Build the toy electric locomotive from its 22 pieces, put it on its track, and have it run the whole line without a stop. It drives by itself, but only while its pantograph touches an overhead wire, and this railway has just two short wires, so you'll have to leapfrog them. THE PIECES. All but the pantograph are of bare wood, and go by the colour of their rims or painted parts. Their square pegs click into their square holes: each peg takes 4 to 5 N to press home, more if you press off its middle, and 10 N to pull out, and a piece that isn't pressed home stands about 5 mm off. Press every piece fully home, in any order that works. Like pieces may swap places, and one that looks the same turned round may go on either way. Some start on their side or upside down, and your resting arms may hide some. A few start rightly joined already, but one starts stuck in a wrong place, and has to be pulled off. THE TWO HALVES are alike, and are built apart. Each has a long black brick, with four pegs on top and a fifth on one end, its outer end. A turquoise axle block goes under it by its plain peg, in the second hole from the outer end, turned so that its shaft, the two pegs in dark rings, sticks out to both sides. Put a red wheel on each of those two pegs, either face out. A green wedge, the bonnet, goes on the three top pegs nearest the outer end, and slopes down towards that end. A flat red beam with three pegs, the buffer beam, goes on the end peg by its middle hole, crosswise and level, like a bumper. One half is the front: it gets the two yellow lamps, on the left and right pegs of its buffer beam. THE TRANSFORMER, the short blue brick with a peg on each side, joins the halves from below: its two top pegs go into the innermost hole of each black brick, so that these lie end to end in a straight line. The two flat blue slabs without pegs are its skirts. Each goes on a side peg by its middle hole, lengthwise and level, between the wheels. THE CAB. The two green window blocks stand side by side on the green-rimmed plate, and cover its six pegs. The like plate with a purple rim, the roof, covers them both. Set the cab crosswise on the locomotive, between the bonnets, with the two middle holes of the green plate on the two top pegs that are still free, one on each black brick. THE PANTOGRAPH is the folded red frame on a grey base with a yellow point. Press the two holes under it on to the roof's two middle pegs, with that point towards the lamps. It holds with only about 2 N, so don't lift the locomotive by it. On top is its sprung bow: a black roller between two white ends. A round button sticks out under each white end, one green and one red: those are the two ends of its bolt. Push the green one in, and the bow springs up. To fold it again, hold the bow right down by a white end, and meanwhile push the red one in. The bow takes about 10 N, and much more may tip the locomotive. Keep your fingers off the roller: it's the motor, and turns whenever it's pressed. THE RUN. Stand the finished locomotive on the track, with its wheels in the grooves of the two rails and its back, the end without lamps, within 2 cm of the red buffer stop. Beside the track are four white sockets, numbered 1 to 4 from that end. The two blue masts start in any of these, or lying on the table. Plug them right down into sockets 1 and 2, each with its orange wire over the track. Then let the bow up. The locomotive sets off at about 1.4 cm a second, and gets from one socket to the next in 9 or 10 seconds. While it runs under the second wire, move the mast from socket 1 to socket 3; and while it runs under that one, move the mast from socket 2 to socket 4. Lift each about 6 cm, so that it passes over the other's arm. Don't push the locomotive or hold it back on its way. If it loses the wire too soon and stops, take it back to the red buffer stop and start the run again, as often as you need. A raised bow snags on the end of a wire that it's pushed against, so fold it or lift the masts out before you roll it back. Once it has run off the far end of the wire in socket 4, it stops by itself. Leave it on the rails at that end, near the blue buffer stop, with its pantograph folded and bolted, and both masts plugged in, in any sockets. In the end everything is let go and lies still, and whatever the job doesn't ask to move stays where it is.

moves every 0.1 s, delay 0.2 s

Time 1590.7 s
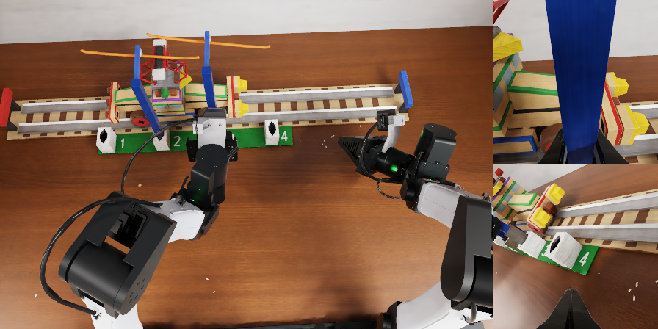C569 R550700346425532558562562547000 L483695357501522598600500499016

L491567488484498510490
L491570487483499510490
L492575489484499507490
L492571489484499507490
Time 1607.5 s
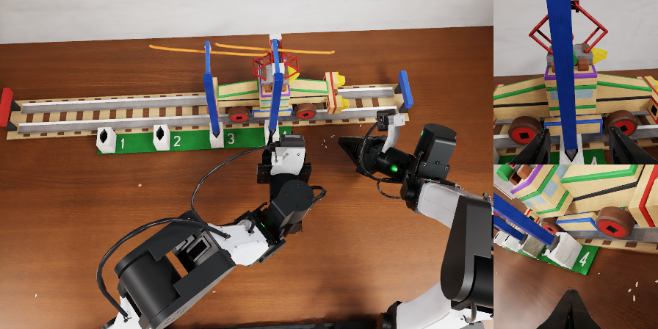C569 R550700346425532558562562547000 L518687343500510600600501500040

L490502496499496501500
L490502496499496501500
L490502496499496501500
L490502496499496501500
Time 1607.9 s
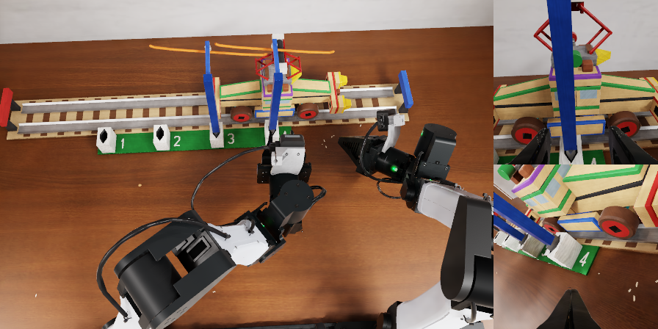C569 R550700346425532558562562547000 L518687343500510600600501500040

L490502496499496501500
L490502496499496501500
L491501496500496500500
L494501497
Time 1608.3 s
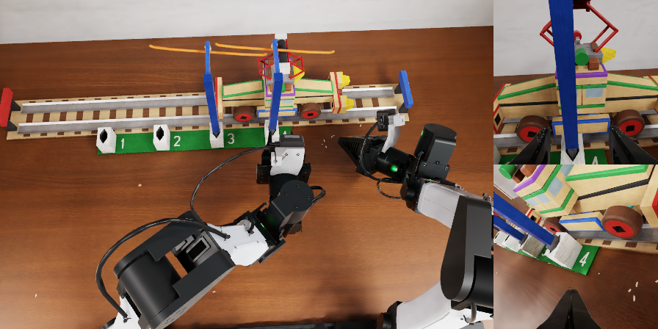C569 R550700346425532558562562547000 L518687343500510599600501500040

L497501498
hold
hold
hold
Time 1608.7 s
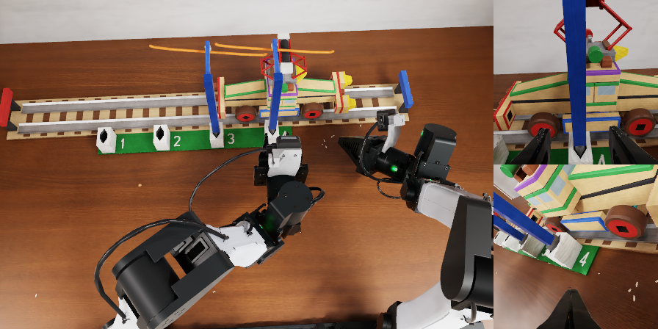C569 R550700346425532558562562547000 L516688342497510599600502503040

hold
hold
hold
hold
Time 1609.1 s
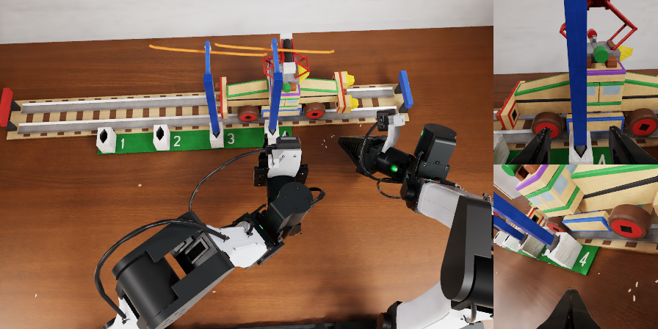C569 R550700346425532558562562547000 L516688342496510599600501503040

hold
hold
hold
hold
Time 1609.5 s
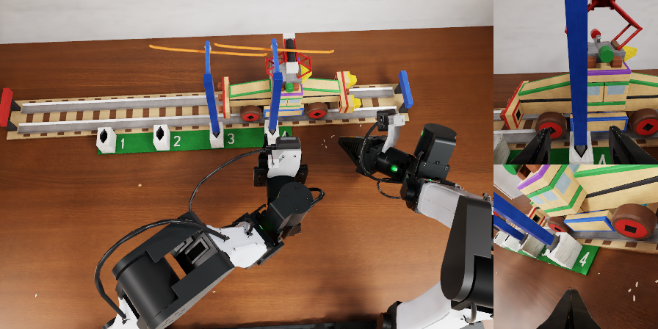C569 R550700346425532558562562547000 L516688342496510599600501504040

hold
hold
hold
hold
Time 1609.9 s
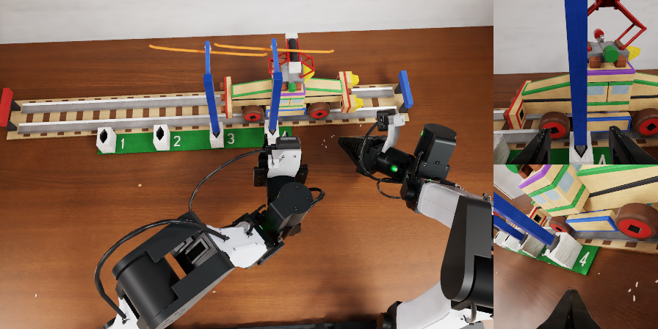C569 R550700346425532558562562547000 L516688342496510599600501504040

hold
hold
hold
hold
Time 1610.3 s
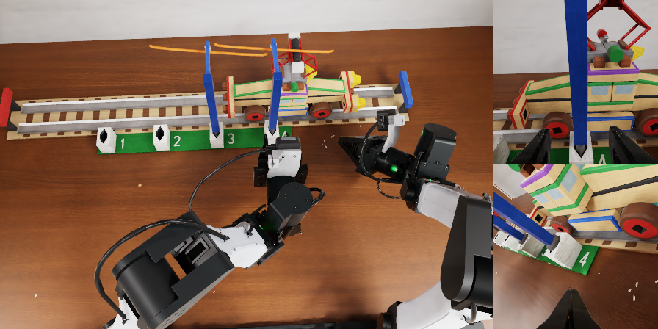C569 R550700346425532558562562547000 L516688342496510599600501504040

hold
hold
hold
hold
